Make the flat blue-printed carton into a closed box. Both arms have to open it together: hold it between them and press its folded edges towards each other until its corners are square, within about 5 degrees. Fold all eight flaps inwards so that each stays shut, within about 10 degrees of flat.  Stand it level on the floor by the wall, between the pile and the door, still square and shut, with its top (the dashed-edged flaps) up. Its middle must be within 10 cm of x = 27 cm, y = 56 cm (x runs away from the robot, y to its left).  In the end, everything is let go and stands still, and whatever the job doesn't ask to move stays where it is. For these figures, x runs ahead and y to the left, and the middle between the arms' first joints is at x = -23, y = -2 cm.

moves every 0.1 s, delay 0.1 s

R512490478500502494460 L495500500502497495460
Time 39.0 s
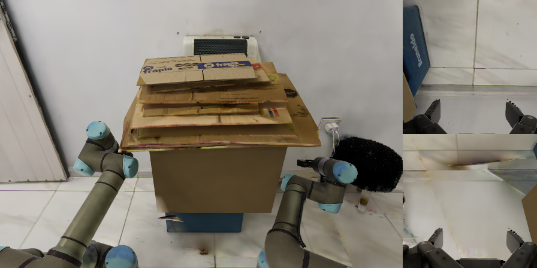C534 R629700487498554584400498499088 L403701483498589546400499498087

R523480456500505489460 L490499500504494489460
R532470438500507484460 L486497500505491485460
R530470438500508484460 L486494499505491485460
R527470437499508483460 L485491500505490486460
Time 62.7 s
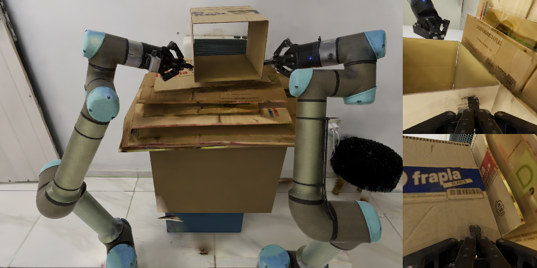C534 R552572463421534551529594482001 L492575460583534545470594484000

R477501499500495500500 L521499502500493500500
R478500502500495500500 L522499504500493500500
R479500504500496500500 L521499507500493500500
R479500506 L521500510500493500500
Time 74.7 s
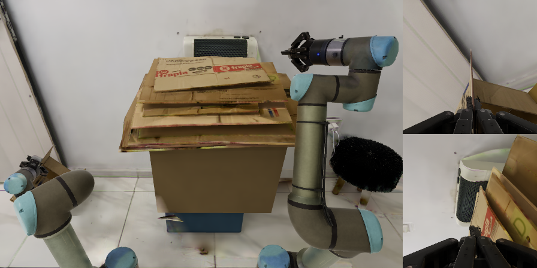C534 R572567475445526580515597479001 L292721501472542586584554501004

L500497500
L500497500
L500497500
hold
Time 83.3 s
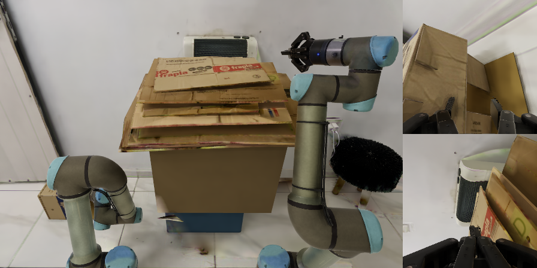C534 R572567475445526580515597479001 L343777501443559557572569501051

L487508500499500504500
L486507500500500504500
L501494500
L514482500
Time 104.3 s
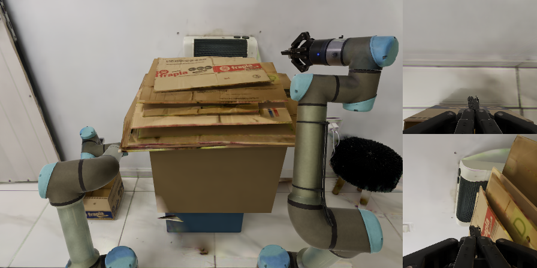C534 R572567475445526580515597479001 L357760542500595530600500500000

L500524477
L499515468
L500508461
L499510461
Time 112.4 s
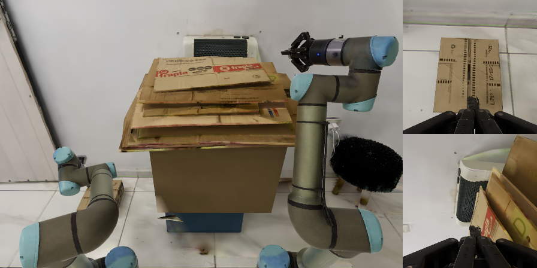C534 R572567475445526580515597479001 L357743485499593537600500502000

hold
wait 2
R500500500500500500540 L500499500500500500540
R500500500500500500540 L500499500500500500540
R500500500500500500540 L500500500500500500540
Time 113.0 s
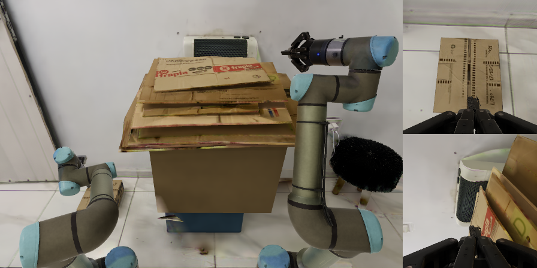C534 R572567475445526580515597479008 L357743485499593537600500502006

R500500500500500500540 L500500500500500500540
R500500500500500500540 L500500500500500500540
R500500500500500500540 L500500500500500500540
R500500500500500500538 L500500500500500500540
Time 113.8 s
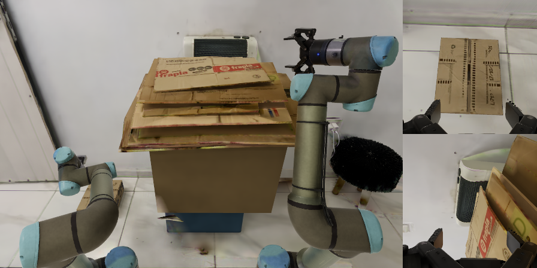C534 R572567475445526580515597479088 L357743485499593537600500502087

hold
hold
hold
hold
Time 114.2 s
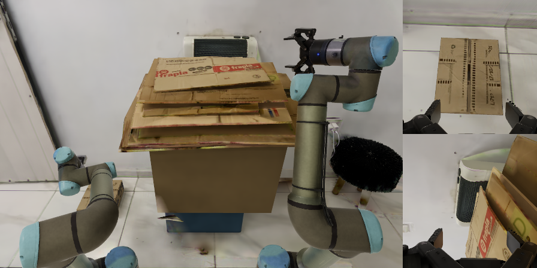C534 R572567475445526580515597479088 L357743485499593537600500502087

hold
hold
hold
hold
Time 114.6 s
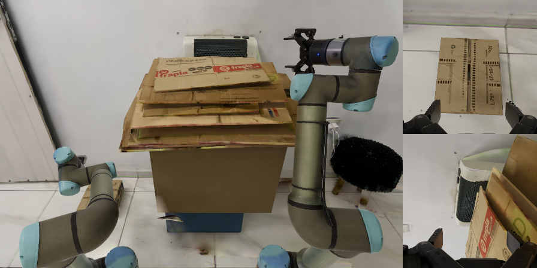C534 R572567475445526580515597479088 L357743485499593537600500502087

hold
hold
hold
hold
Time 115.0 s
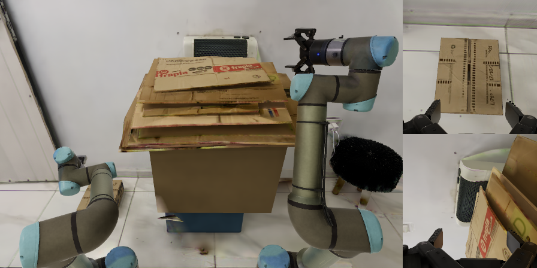C534 R572567475445526580515597479088 L357743485499593537600500502087

done
